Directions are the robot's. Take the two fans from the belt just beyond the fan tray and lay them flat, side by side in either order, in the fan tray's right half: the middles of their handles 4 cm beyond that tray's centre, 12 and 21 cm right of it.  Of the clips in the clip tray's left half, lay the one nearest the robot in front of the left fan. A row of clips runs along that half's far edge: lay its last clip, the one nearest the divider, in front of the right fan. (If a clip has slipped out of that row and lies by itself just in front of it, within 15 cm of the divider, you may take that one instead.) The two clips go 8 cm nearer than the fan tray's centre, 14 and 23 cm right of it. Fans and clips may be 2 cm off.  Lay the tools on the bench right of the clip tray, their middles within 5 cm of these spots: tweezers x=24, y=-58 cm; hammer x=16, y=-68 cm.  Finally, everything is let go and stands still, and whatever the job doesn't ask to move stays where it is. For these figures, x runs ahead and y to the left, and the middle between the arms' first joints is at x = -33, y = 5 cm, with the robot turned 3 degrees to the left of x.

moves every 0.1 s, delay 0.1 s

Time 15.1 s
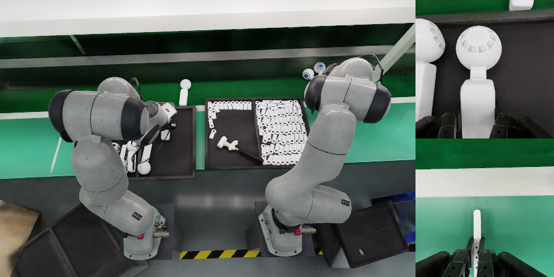C563 R660775425500600500600500502010e596641351 L440771403499595531600501499042e435618324

L500499496
L500499496
L500499496
R500501500 L500500495
R500503500 L500502493
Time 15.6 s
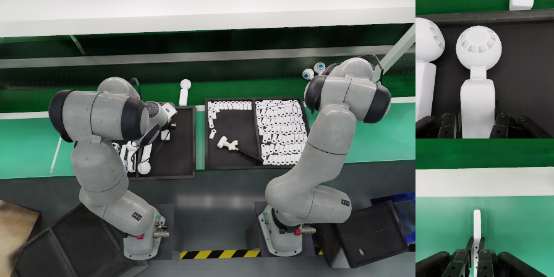C563 R660775425500600500600500502010e596641351 L440771403499595531600501500042e435618324

R500505500 L500503491
R500506500 L500504490
R500507500 L500505490
R500507500 L499506491
R500505500500500500520 L499505493500499499527
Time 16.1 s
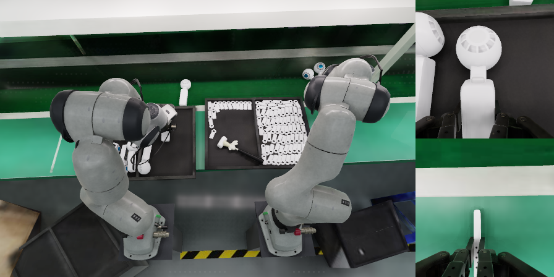C563 R660777425500600500600500502010e597642352 L440772401499595531600501500042e436618324

R500503501500500500520 L499504495500499499527
R500501501500500500521 L499503496500499499527
R500500501500500500510 L499502497500500500518
L499502497500500500506
L499502496
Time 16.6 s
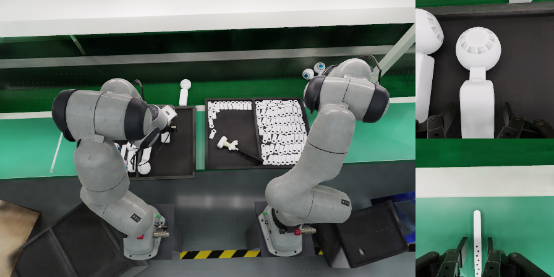C563 R660778425500600500600500502030e597642352 L440773400500595531600500500068e436619324

L499502496
L499503496
L499503495
L498503495
L498503495
L498503496
R501491500 L499498496
R501482500 L499492496
R499465498 L499482496
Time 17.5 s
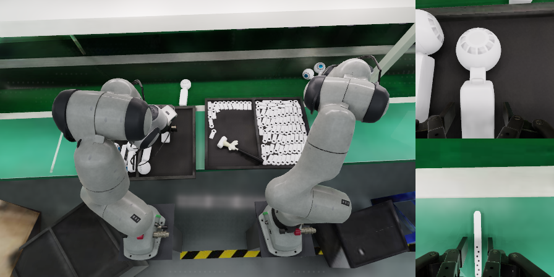C563 R660778426500600500600500502030e596642352 L440773400500595531600500500068e436618324

R496449495 L499472496
R480437486499498501516 L501459500
R465431477498496500516 L504449502
R444444466497492500514 L508448513
R428462456497488500500 L511450523
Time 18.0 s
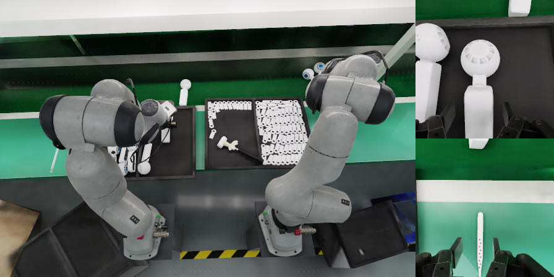C563 R659763428500600502600500505045e594635347 L441765402499595532600501501068e433615317

R419479449497485500500 L515463535499503499500
R418489447498484499500 L521477541498504499500
R419493447499483499500 L524490546498505500500
R420493449499482499500 L525499549498505501500
R421492450500482499500 L523506553497505501500
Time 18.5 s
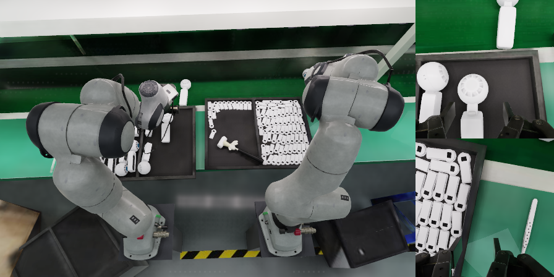C563 R633758416500600500597501523046e585622333 L446751415501594533600499499068e431613312

R422490452501482500500 L520510555497504501500
R422490452501482500500 L519511557497504501500
R422490452501482500500 L520510557497504501500
R423491452501482499500 L521508557497504500500
R423491453501482499500 L523507556497504499500e511526540
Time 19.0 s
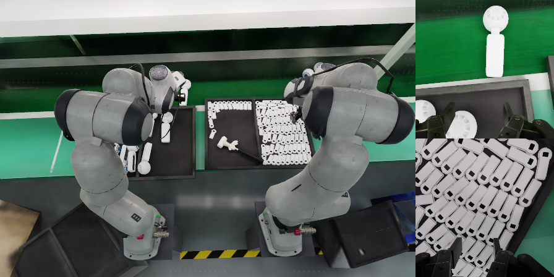C563 R607758403499600499589501545046e580614319 L452752434501594533600501494068e438619324

R424491453502483499500 L522511553498504499500
R424492454502483499500 L521515549498504498500
R426492454502483499500 L516523536497503498500
R427492454502483499500 L512529525497502498500
R428492454502482499500 L509528514497502498500
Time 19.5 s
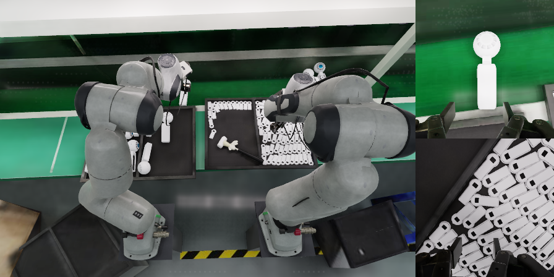C563 R580757391499600498577502564046e576610307 L458755451501594533600502491068e442626335

R429493454502482499500 L507524507497502498500
R431493455502483499500 L506515505498501497500
R432494455502483499500 L506507504499501497500
R441500459502486499500 L505503504499501497500
R449506463502488500500 L505501503499501497500
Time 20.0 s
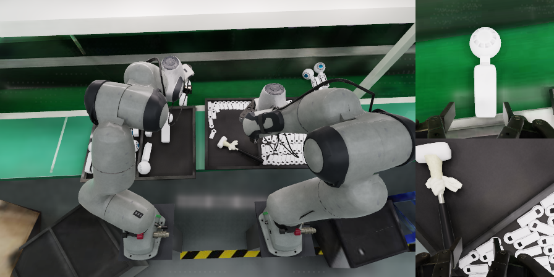C563 R553757378500600498560501580046e574609298 L458761453500595531600503491068e444631340

R469513472502493500500 L505501503499501497500
R484517480501497501500 L505502502499501497500
R495514486 L505502502499501497500
R499511489 L505502502499501497500
R499508491 L505502502499501497500
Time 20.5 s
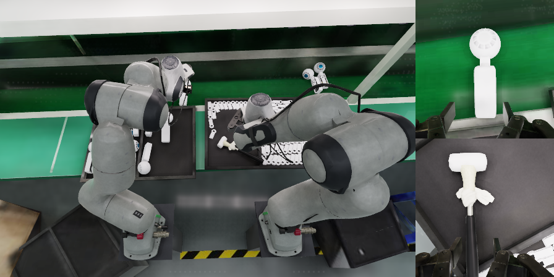C563 R543760372500600500552500585046e572609297 L458761453500595531600503491068e444631340

R499506491 L505502502499501497500
R499505491 L504502502499501497500
R499505491 L502503501
R499505491 L501503501
R499505491 L501502501
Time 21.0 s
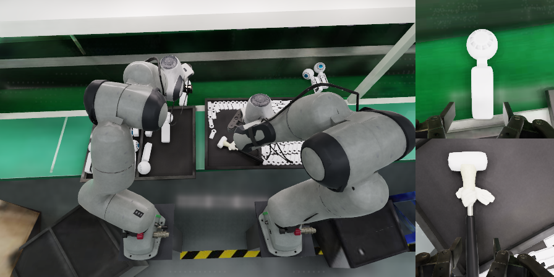C563 R543760372500600500552500585046e572609298 L459761453503595531600501490068e443631340

R499505491 L502501500
R499505491 L502501500
R499504492
R499503494
R499501497
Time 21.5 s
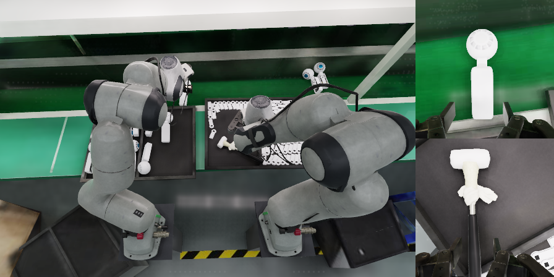C563 R543761370500600500553500585046e572609298 L459761453503595531600500490068e443631340

hold
hold
hold
hold
hold
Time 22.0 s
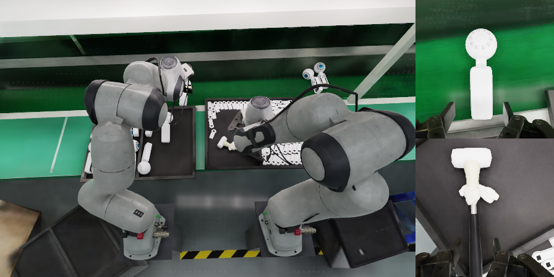C563 R543762370500600499553500585046e571609298 L460762453503595531599500490068e443632341

R494503500 L501504506
R489507501 L502509513
R484515501500499500500 L503516519
R482521502 L503523523499499500500
R486519502 L502520518
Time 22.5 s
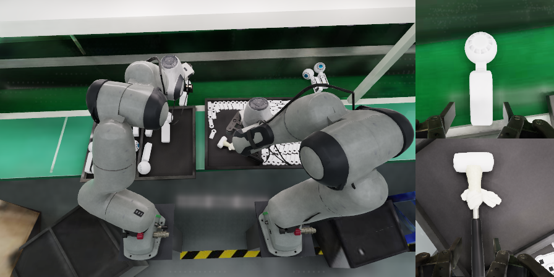C563 R540763370499600500553500585046e571609300 L460764456503595531599500490068e444634343

R490521503 L502522513
R493520504 L502521508
R494519505 L502519505
R495514504 L501513503
R495512504 L501511503
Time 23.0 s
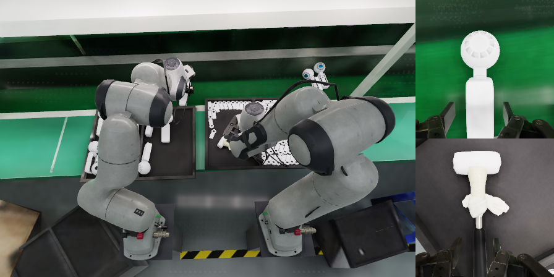C563 R538770370500600500552500585046e567611308 L460772460503596529600500491068e445640348

R495510504 L500509503
R495508504 L500509503
R495507503 L500508503
R496508503 L500508503
R496509503 L501508503
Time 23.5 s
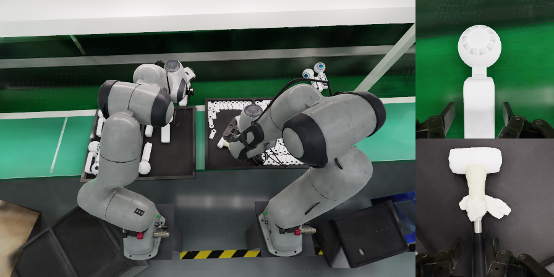C563 R538774370500600500553500585046e565612312 L460776460503596529600500491068e445643350

R496509503 L501507503
R496507503 L501505503
R496504503 L501502502
R496502503 L501500502
R496501504 L500499502
